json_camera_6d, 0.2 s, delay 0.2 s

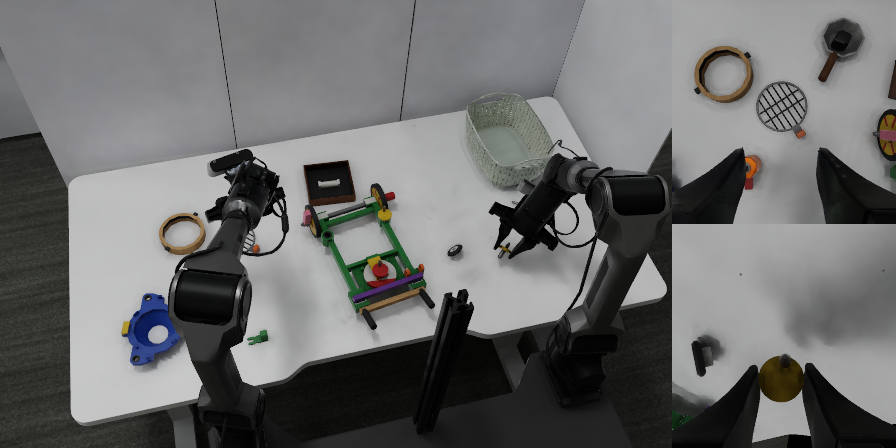R 346 47 1413, -31 63 71, 84 53 -10, 28. L -177 -22 1299, -23 19 95, 91 -31 28, 46. Camera 1231, 0 -58 -81
{"right": {"position": [0.346, 0.047, 1.413], "rotation": [0.444, -0.562, 0.698, 0.839, 0.534, -0.104], "gripper": 0.028}, "left": {"position": [-0.177, -0.022, 1.299], "rotation": [-0.354, -0.930, 0.099, 0.906, -0.315, 0.283], "gripper": 0.046}}

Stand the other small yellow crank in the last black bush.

{"right": {"position": [0.343, 0.019, 1.375], "rotation": [0.437, -0.683, 0.585, 0.841, 0.542, 0.004], "gripper": 0.000}, "left": {"position": [-0.209, 0.006, 1.273], "rotation": [-0.358, -0.930, 0.081, 0.906, -0.326, 0.269], "gripper": 0.047}}
